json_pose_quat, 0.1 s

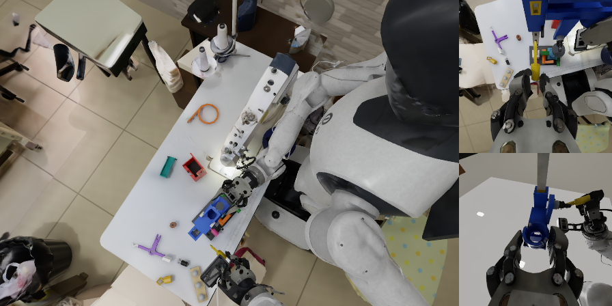R 264 319 311, 32 90 30, -94 34 0, 52. L 172 444 301, 62 -15 -77, -22 -97 0, 14. Camera 237 308 1017, 12 -21 -97, -87 -50 0
{"right": {"position": [0.264, 0.319, 0.311], "rotation": [0.660, -0.341, 0.484, 0.462], "gripper": 0.052}, "left": {"position": [0.172, 0.444, 0.301], "rotation": [0.040, 0.935, -0.105, 0.337], "gripper": 0.014}}

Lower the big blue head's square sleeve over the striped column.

{"right": {"position": [0.263, 0.319, 0.306], "rotation": [0.659, -0.342, 0.485, 0.462], "gripper": 0.012}, "left": {"position": [0.173, 0.444, 0.301], "gripper": 0.000}}
